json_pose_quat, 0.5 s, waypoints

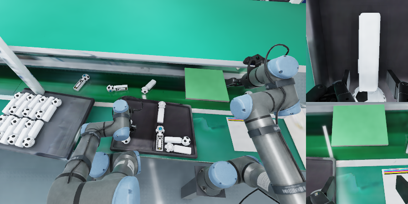R 382 -363 418, 48 1 -88, -1 -100 -1, 87. L 249 219 55, 0 1 -100, -6 -100 -1, 56. Camera -181 36 1039, 57 2 -82, 7 -100 2
{"right": {"position": [0.382, -0.363, 0.418], "rotation": [0.005, -0.968, 0.006, -0.250], "gripper": 0.087}, "left": {"position": [0.249, 0.219, 0.055], "rotation": [0.003, -1.000, 0.031, -0.002], "gripper": 0.056}}

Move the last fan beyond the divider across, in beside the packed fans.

{"left": {"position": [0.249, 0.219, 0.045]}}
